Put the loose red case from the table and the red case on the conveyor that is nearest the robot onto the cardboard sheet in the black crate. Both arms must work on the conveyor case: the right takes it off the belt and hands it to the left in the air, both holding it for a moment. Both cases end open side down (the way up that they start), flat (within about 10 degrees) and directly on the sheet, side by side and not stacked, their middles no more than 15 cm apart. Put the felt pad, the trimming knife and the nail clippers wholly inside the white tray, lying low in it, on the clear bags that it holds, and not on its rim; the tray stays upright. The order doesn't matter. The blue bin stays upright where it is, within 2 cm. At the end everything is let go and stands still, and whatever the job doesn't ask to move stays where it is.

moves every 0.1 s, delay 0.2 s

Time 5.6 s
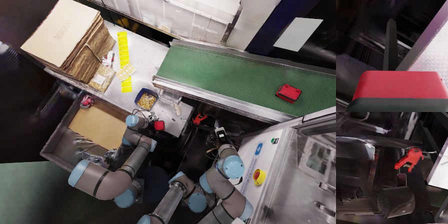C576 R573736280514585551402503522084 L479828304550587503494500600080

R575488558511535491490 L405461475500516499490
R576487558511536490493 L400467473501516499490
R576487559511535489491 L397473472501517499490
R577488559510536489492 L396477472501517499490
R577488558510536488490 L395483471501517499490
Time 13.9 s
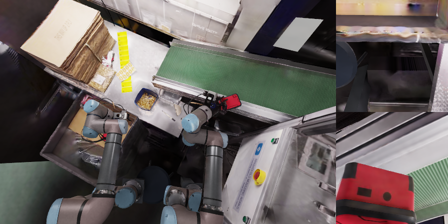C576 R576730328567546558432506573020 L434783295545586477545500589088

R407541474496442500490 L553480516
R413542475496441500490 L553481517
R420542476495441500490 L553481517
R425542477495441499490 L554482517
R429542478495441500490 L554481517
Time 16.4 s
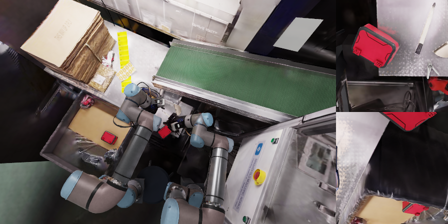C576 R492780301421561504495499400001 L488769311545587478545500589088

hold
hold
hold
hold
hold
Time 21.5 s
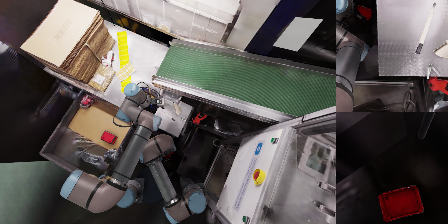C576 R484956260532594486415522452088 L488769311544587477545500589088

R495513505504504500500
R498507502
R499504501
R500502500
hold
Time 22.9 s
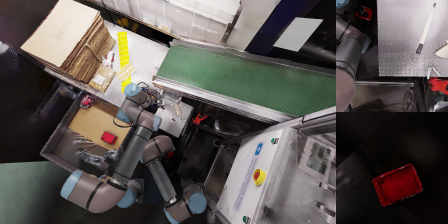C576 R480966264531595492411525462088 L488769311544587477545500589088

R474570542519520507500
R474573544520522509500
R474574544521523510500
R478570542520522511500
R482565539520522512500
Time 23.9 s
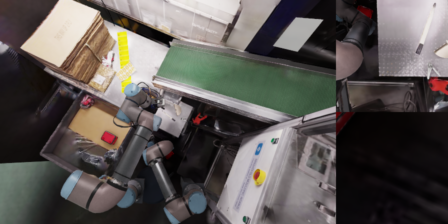C576 R469999286516597518401515508088 L488769311544587477545500589088

R532533499507514504500
R536529494505514502500
R539526491504513501500
R541522488503513501500
R543520486502513500500
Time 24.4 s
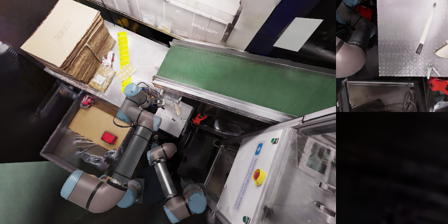C576 R476999287514596524403508524088 L488769311544587477545500589088

R546517484502514499500
R549516482501514499500
R551514480501516498500
R553512477500517498500
R553509475499518499500
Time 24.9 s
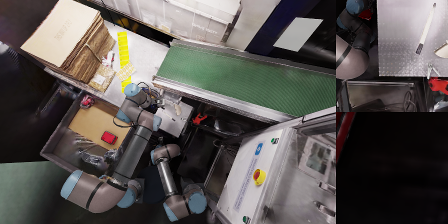C576 R489999283518595525408508537088 L488769311544587477545500589088

R553507473499520499500
R551503471499522500500
R549500469499524501500
R543496469499523501500
R538494470499523502500
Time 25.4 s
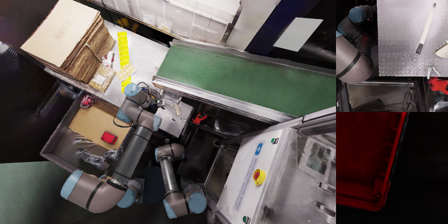C576 R505999276523595520417509554088 L488769311544587477545500589088

R526494478499517501500
R517495487499511501500
R508496495500506501500
R504498499500503500500
R502498501
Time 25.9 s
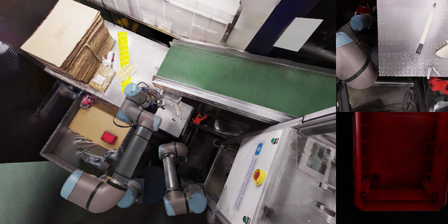C576 R515999267526596514429509570088 L488769311544587477545500589088

R501499502
R500499502
hold
hold
hold
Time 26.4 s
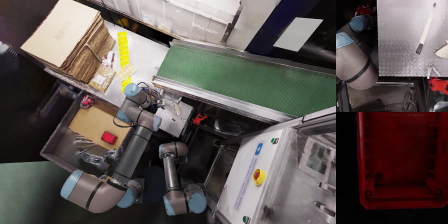C576 R516999267526596513430509571088 L488769311544587477545500589088

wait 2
R495502495498500502500
R491504490497501504500
R486506485495501506500
R483507481494501507500
R481508480493501508500
R480508479492501508500
R480509478492501508500
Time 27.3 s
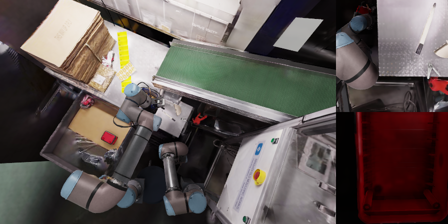C576 R513999264522597510430509571088 L488769311544587477545500589088

R479509478492501508500
R480509478492501508500
R480508479492501508500
R485506484494501506500
R490504489496501504500
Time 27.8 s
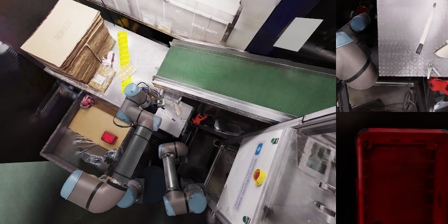C576 R507999258514599502430509571088 L488769311544587477545500589088

R495502493498501502460
R498501496499500501460
R499500498499500500460
R500500498
R500500498500500500460
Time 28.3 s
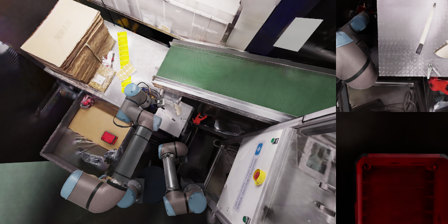C576 R504999255510599498431509571084 L488769311544587477545500589088

R500500498500500500460
R500500499500500500460
R500500499500500500460
hold
hold
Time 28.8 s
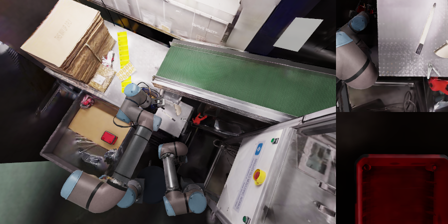C576 R504999255510599497431509571076 L488769311544587477545500589088

R502499501
R505498503501500499490
R502496510503500499490
R498496517505499500490
R489495529508498501490
R480494539510497502490
R472493545511495503490
R467492548511494504490
R461491547511493505490
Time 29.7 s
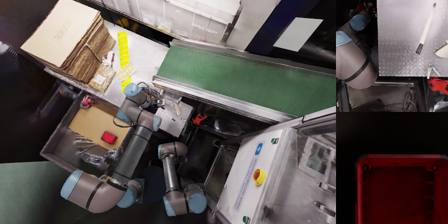C576 R502999260510599503430505571076 L488769311544587477545500589088

R457490545511492505490
R454489542510491504490
R452488539510490504490
R451486535509490503490
R450484532508489502490
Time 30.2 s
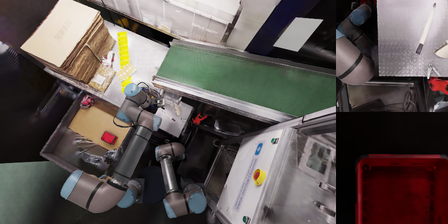C576 R491999273505599514425494565076 L488769311544587477545500589088

R452482529506490501490
R454481527505490500490
R458479525504490499490
R460477524503491499490
R462472522502490497490
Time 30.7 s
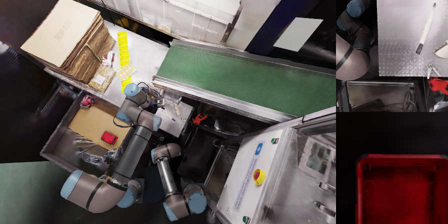C576 R477999282501598522418488557076 L488769311544587477545500589088

R463467520500490495490
R470459510497489492490
R477452501494488489490
R488439489490487486490
R497428480487486485490
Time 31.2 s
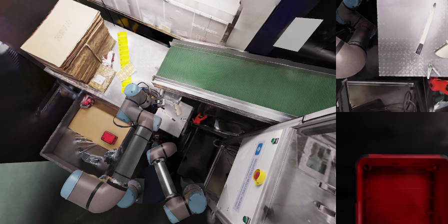C576 R466999288502597523413491548076 L488769311544587477545500589088

R504416472485487486490
R509406468484488487490
R513400465484489490490
R515396463484491491490
R518395460484492494490
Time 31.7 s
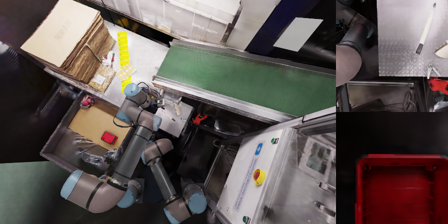C576 R465987282514598511407509536076 L488769311544587477545500589088

R521395458485494495490
R524397456485496497490
R527398454485497497490
R529400453485499499490
R531400452484501500490
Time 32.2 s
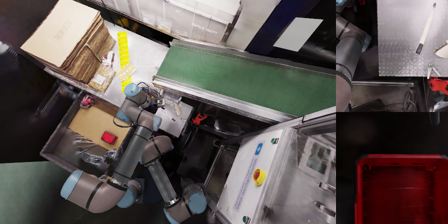C576 R470957270520598497406520526076 L488769311544587477545500589088

R531404450483503501490
R530406448482505503490
R527409447479509505490
R524411447477513507490
R516409453475517511490 L497503502502502500500
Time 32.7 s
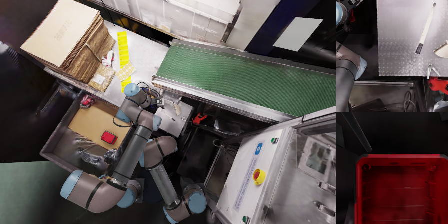C576 R479927255520596480406524524076 L488769311544587477545500589088

R508407460474520513490 L494507505505504500500
R495402468474522516490 L486515510511509500500
R484397474475522518490 L479523515516514500500
R474394480476522519490 L468532522522520501500
R468392484476521519490 L460539527528525502500
